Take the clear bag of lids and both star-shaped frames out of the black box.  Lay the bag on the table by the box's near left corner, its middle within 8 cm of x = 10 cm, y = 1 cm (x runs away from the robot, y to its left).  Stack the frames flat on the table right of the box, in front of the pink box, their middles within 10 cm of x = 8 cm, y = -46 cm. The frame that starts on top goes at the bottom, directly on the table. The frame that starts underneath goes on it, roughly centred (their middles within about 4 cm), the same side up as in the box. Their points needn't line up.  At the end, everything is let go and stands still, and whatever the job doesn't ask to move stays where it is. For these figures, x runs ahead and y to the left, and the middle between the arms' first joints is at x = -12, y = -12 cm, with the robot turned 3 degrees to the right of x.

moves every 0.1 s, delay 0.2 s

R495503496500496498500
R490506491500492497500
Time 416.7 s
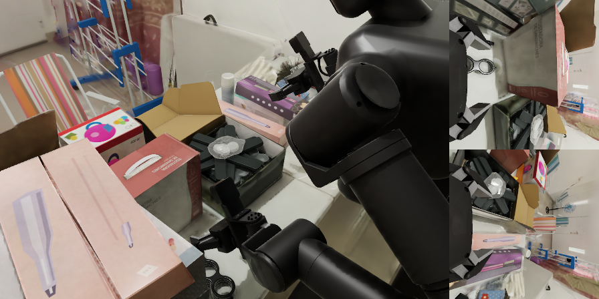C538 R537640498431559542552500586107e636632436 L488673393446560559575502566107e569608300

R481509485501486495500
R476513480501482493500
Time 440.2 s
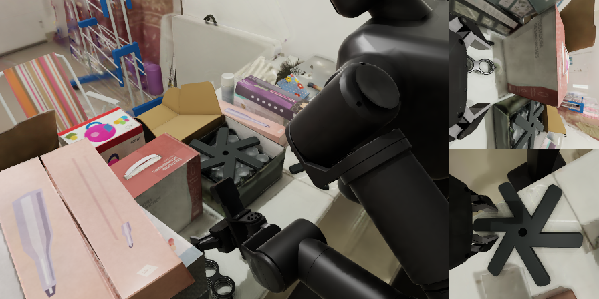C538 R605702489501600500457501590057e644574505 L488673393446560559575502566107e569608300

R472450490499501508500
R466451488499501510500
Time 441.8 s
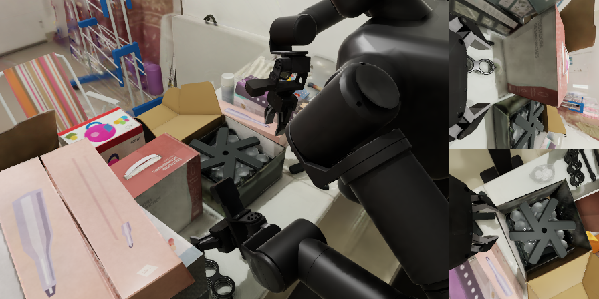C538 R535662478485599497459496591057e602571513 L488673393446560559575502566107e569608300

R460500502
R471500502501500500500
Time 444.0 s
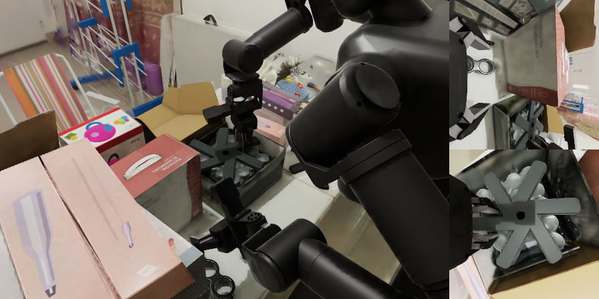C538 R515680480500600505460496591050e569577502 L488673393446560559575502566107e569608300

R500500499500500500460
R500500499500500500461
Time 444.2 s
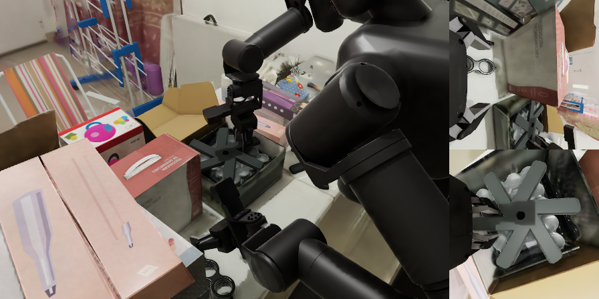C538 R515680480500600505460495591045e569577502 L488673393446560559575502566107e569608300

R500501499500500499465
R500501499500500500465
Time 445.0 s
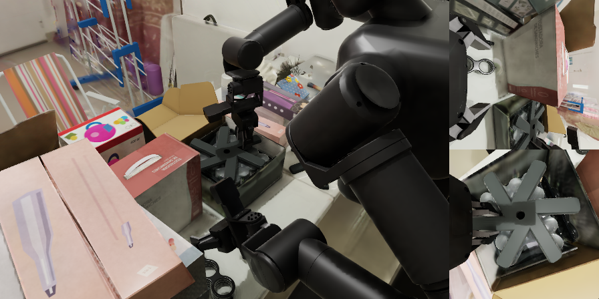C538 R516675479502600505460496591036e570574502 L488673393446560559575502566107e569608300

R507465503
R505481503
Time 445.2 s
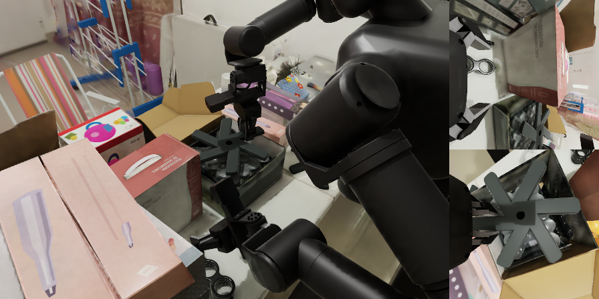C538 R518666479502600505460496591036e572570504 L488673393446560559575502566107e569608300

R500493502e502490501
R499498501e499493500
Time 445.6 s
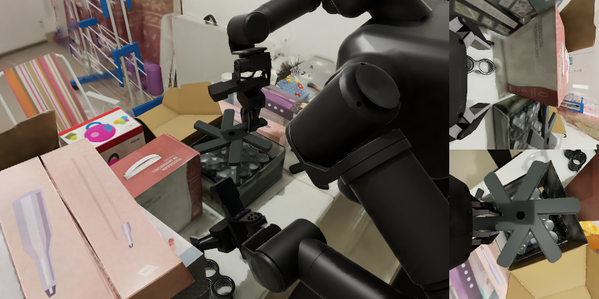C538 R519660480501600505460496591036e575566506 L488673393446560559575502566107e569608300

hold
hold
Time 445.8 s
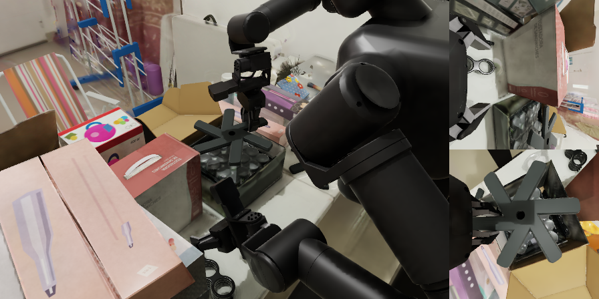C538 R519660480501600505460496591036e575565506 L488673393446560559575502566107e569608300

R509499501499500501490
R520500501
R537500502498501502490
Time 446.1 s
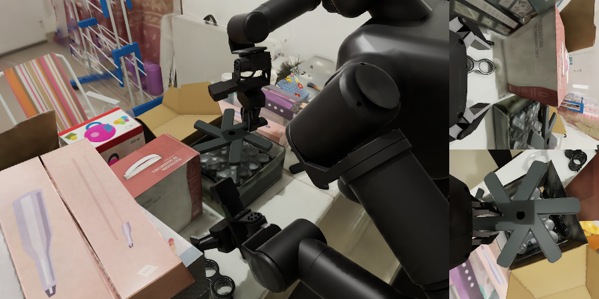C538 R520659480501600505460496591036e575565507 L488673393446560559575502566107e569608300

R549501500497500503490
R558502501497500503490
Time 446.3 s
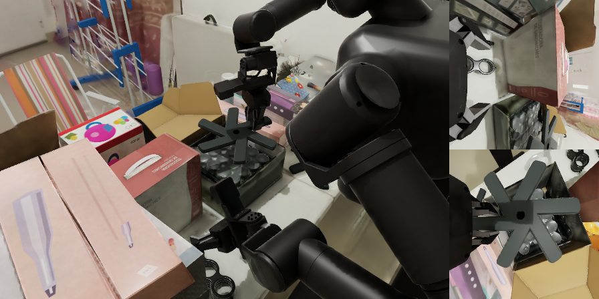C538 R525659480499600504460495591036e581565509 L488673393446560559575502566107e569608300

R560502500497500503490
R562501500497500503490
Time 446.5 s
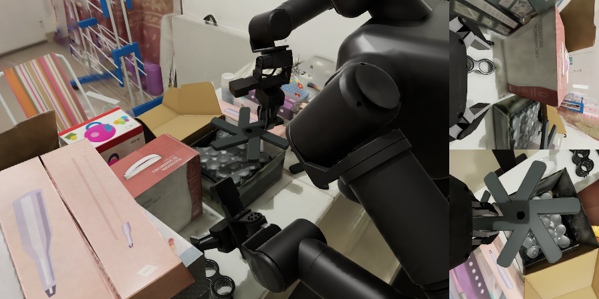C538 R535659481496600503460496591036e592565512 L488673393446560559575502566107e569608300

R562501499496500503490
R562501499496501502490
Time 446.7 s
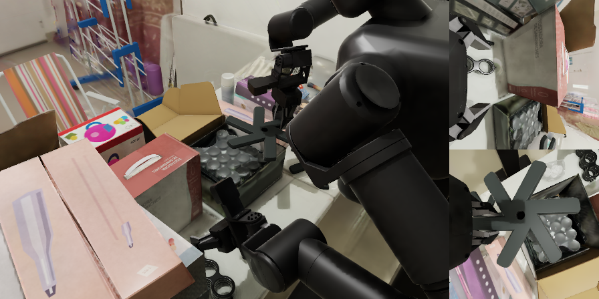C538 R544659481494600502460496591036e603566514 L488673393446560559575502566107e569608300

R562501499497501502490
R562502498497500503490
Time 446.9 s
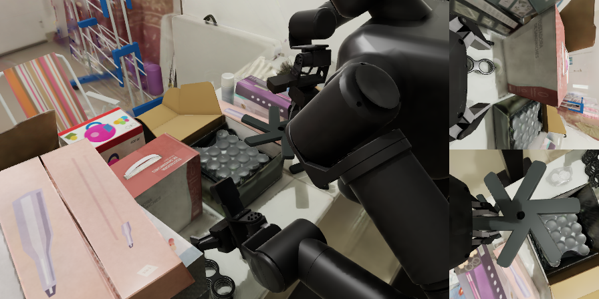C538 R559659482491600499459497591036e622566513 L488673393446560559575502566107e569608300

R563502497496500503490
R560510496496501501490
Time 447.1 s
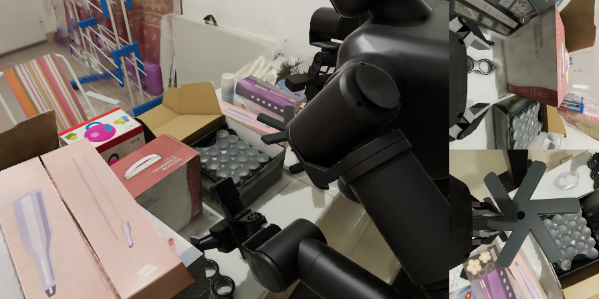C538 R571659483488599498459497591036e639566508 L488673393446560559575502566107e569608300

R558519496497502500490
R546535494498502496490
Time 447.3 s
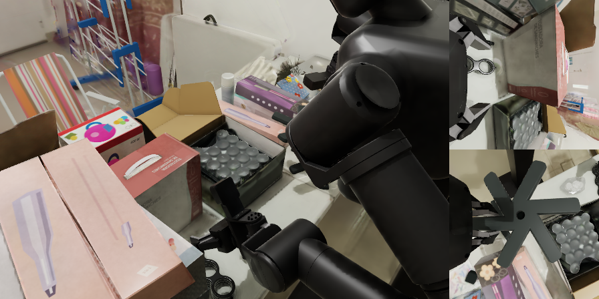C538 R582660484486599496459497591036e656565498 L488673393446560559575502566107e569608300

R533546495499501493490e490500510
R518550502500500493490
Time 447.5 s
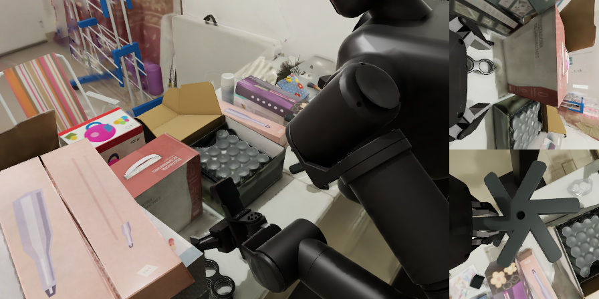C538 R592665484485599496460498591036e665563490 L488673393446560559575502566107e569608300

R514551504501500493490
R509545515502500494490
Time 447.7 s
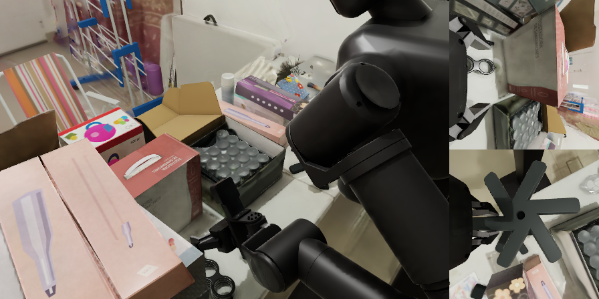C538 R597674484489599497460499592036e662564493 L488673393446560559575502566107e569608300

R508539523501500494490
R505533530502500495490
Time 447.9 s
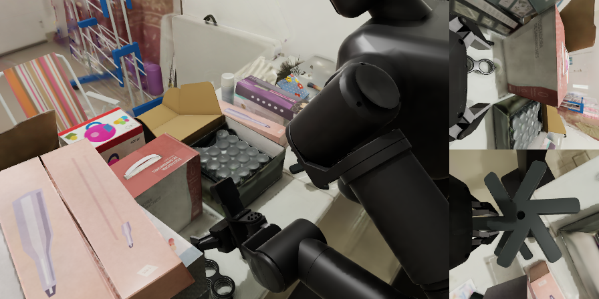C538 R599684486493600498460499592036e656567498 L488673393446560559575502566107e569608300

R505530529501500496490
R504525517
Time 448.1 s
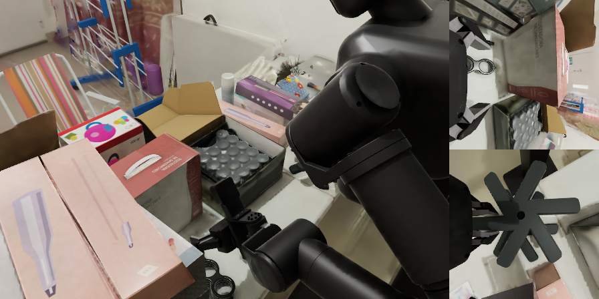C538 R599690490496600499460499592036e651570501 L488673393446560559575502566107e569608300

R504520506
R504511499
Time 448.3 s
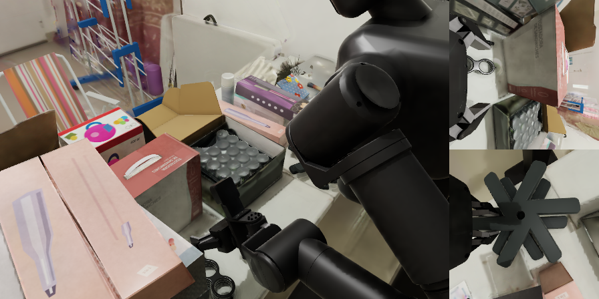C538 R600697497498600500460499592036e646572504 L488673393446560559575502566107e569608300

R504504499
R503502499
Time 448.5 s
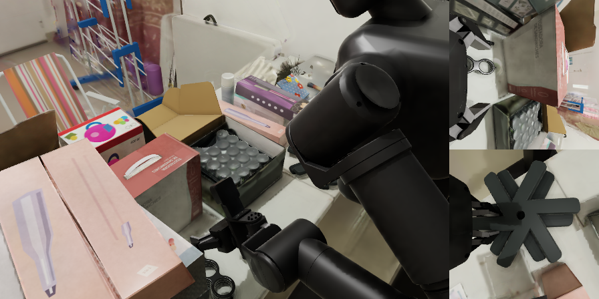C538 R600700497499600500460500592036e644574505 L488673393446560559575502566107e569608300

R502501499
R502501499
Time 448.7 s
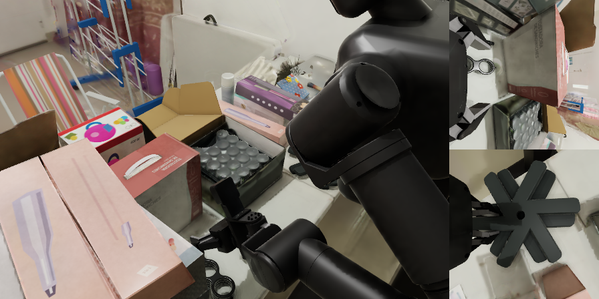C538 R600701497499600500460500592036e644574505 L488673393446560559575502566107e569608300

hold
hold
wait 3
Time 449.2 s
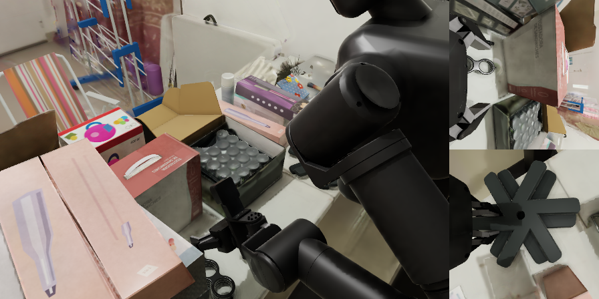C538 R600701497499600500460500592036e644574505 L488673393446560559575502566107e569608300

R500500500500500499523
R500500500500500499523
R499500501500500500520
R500500501500500500506
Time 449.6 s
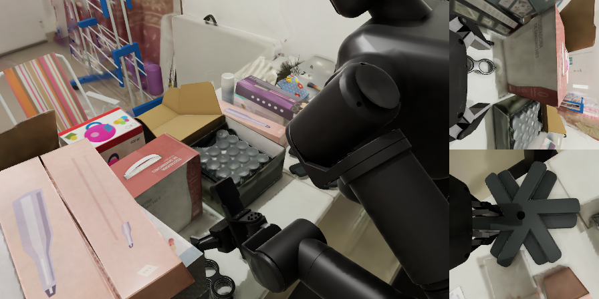C538 R601701497500600499460501592037e643574505 L488673393446560559575502566107e569608300

hold
hold
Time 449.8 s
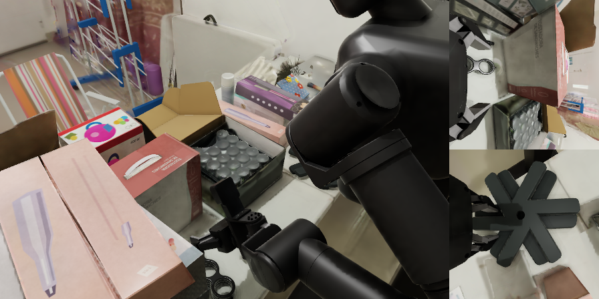C538 R601701497500600499460501592056e643574505 L488673393446560559575502566107e569608300

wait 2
R500490500
R501480500
R499466499
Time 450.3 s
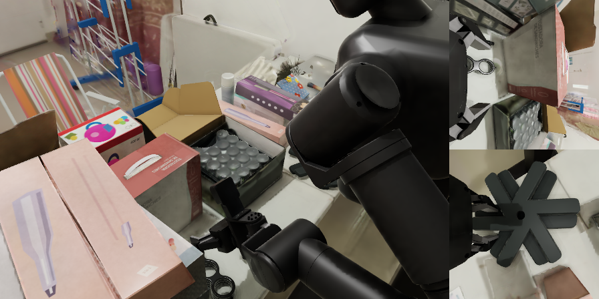C538 R601701497500600499460501592057e643574505 L488673393446560559575502566107e569608300

R499457498
R497464499
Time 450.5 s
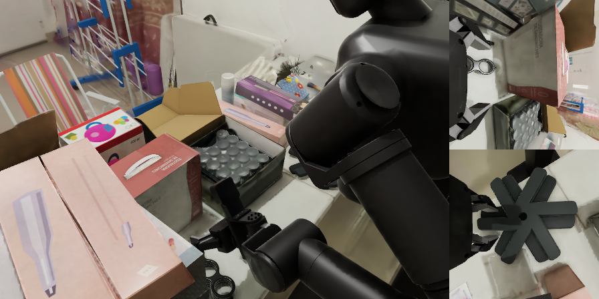C538 R602696497501600499460501592057e647572503 L488673393446560559575502566107e569608300

R497473499
R498486499
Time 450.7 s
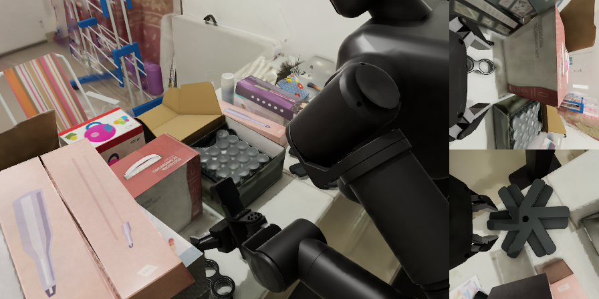C538 R602687497501600499460501592057e653568500 L488673393446560559575502566107e569608300

R497495500
R498499500
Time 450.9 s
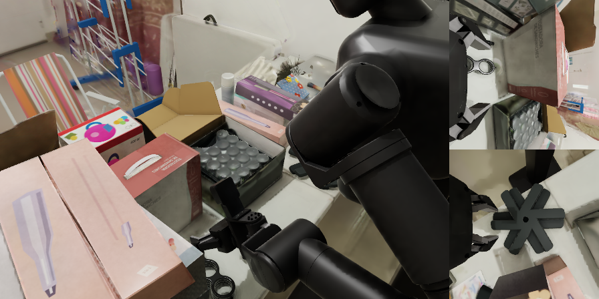C538 R602683497501600499460501592057e656567498 L488673393446560559575502566107e569608300

hold
hold
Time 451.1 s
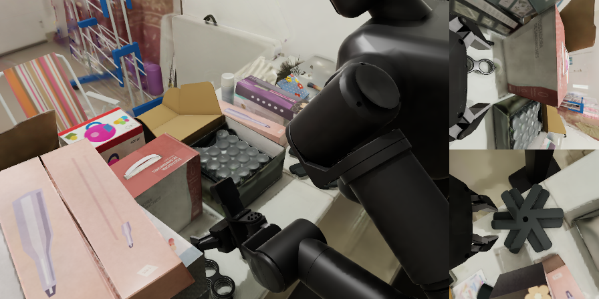C538 R602682497500600499460501592057e656567498 L488673393446560559575502566107e569608300

hold
hold
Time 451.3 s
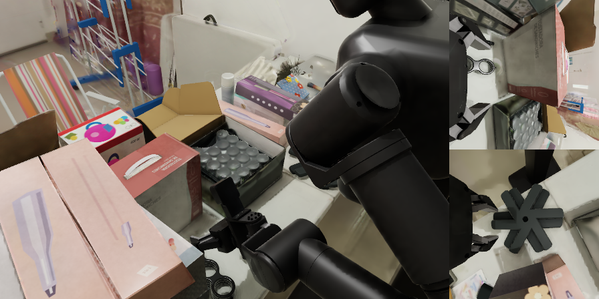C538 R602682497500600499460501592057e656567498 L488673393446560559575502566107e569608300

hold
hold
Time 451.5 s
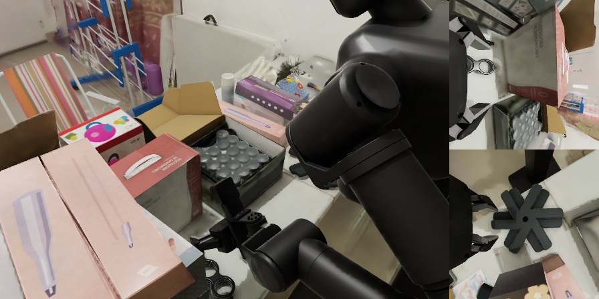C538 R602682497500600499460501592057e656567498 L488673393446560559575502566107e569608300

hold
hold
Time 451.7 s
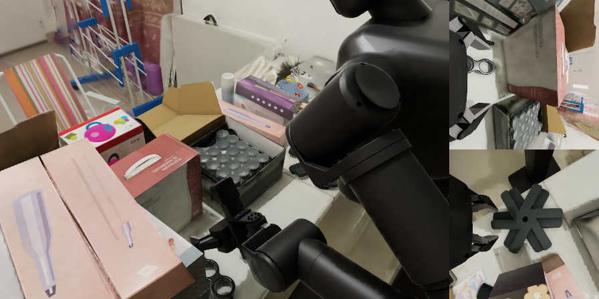C538 R602682497500600499460501592057e656567498 L488673393446560559575502566107e569608300

hold
hold
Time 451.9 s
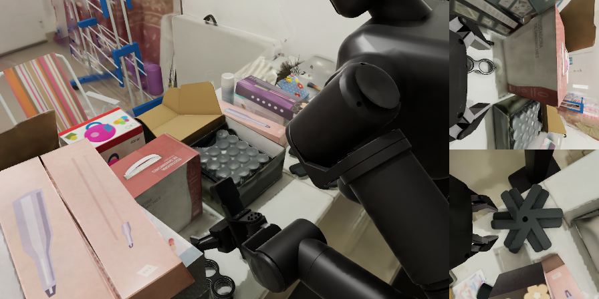C538 R602682497500600499460501592057e656567498 L488673393446560559575502566107e569608300

hold
hold
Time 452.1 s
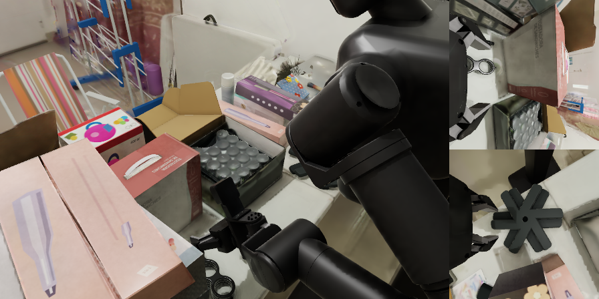C538 R602682497500600499460501592057e656567498 L488673393446560559575502566107e569608300

done
